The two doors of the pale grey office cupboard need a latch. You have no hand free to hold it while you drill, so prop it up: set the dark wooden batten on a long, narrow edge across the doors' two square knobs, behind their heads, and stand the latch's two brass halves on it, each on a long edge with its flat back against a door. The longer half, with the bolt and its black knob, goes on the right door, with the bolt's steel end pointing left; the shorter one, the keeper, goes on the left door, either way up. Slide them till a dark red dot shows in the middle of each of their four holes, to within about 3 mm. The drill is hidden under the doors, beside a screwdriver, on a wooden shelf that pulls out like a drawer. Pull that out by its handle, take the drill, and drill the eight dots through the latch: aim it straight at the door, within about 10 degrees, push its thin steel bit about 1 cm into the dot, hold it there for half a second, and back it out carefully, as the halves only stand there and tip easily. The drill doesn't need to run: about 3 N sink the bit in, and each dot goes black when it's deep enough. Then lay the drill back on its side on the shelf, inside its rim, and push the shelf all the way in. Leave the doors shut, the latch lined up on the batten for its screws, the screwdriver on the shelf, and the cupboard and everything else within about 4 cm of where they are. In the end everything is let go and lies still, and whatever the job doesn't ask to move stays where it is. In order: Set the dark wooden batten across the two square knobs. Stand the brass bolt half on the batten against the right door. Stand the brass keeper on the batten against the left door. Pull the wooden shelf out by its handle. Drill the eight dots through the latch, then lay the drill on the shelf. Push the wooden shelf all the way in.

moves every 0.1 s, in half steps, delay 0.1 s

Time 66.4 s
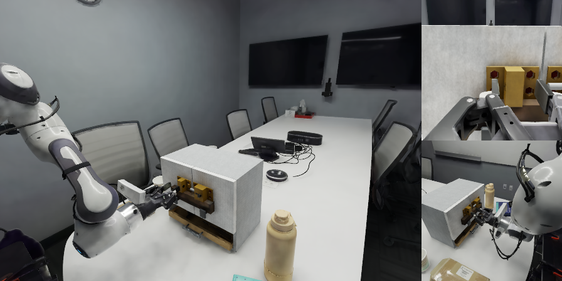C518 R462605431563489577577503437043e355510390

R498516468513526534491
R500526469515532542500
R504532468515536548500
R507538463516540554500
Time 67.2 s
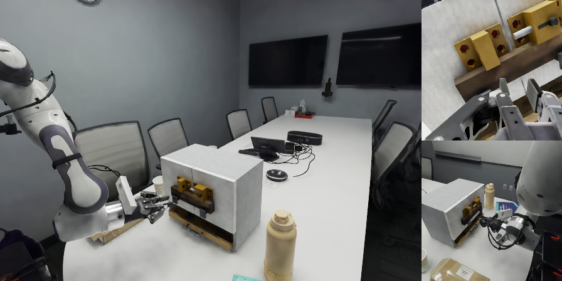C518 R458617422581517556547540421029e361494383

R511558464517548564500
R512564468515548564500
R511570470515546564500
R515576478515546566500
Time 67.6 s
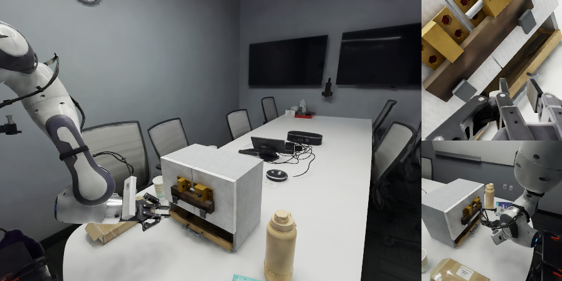C518 R457626416581542541513555417029e371487379

R517582485515546566500e603512490
R531592515519546563500
R545598540521546559500
R558598565524542545500
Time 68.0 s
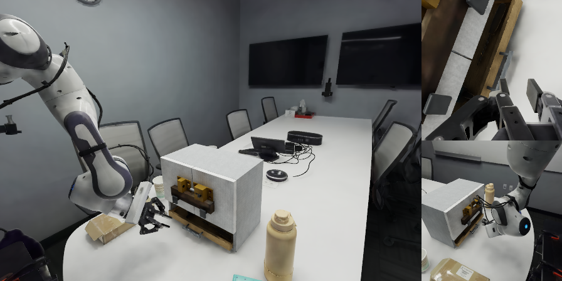C518 R458635414571565528475559423029e384486376

R563604577525540533500
R551604561518530520500
R536600542509518512500
R521586524504510507500
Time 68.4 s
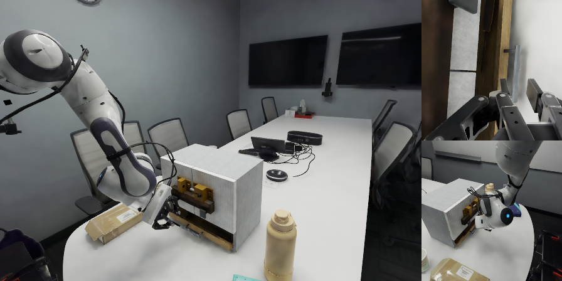C518 R467642423564573525454562436029e395493377

R516570512501508504500
R510554508501506504500
R507542504501506504500e519536510
R504538501499506504500
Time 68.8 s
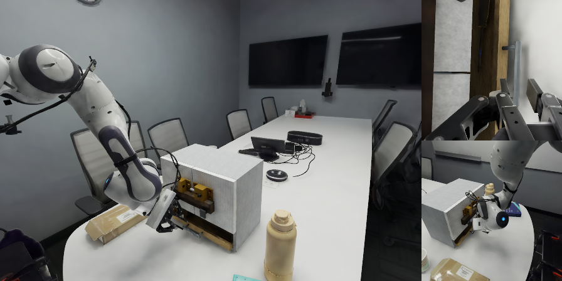C518 R469648426564573525453562438029e397499379

R505534497499504504500
R505534495
R503534495
R503532497
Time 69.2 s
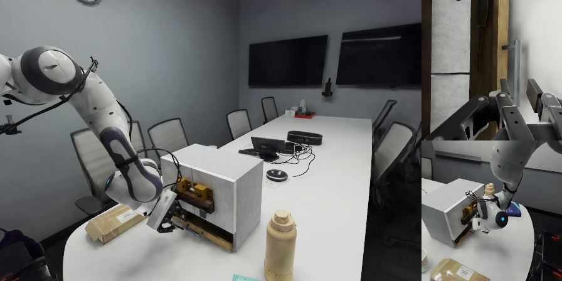C518 R469649426563573525451562439029e399500379

R501524498
R502514499
R501504502
R501496502
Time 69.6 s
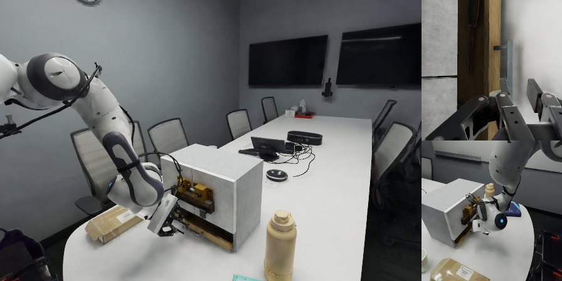C518 R469653425563574523450561439029e400503380

R500494500
R499494498
R499494498
R499494496
R499494498
R499494498
R499494498
R499494498
R504498499
R506504500
R515516502
R522528507
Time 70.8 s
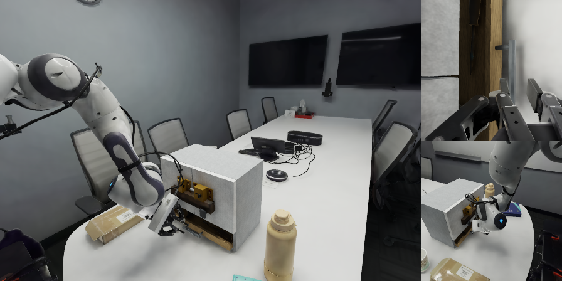C518 R470653426563574523450561439029e400503380

R528536511
R529546515
R525548516
R523548517
